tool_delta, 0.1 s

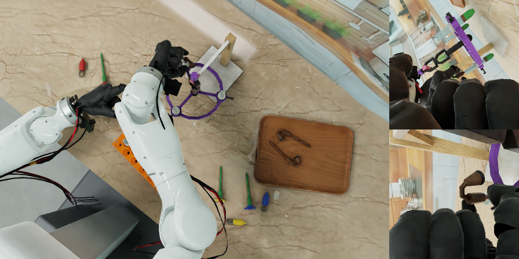R -21 1123 314, 70 72 5, 5 2 -100, 26, tips -29 -116 187, -10 -154 199, -24 -119 109, -11 -114 98, 0 -120 88. L -174 1122 184, 89 0 -45, 45 9 89, 35, tips -48 131 201, -37 168 196, -32 128 106, -16 126 95, -5 130 83. Camera 1292, 0 99 11, 100 0 0

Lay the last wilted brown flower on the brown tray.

R500500500500500500474t507494498i504511493 L500500500500500500501t500500500
